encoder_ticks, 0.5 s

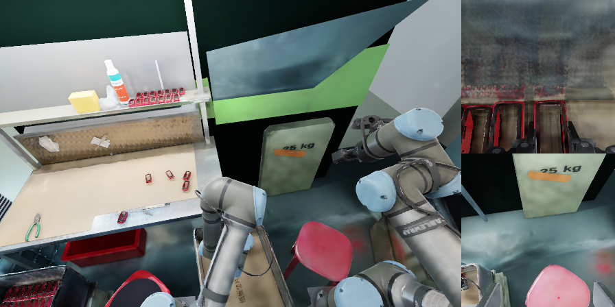R joints -73 -55 -111 -78 82 15, 380 -365 427, 49 -1 -87, -1 -100 1, 88. L joints -117 -154 -129 36 108 -35, 413 35 -215, 49 9 -86, 19 -98 1, 30. Camera -110 67 987, 71 -2 -71, -6 -100 -3
1217,1423,785,1166,2986,2224,88,715,299,584,2453,3272,1650,30

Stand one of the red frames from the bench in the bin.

1217,1423,785,1166,2986,2224,88,782,273,533,2546,3245,1715,12
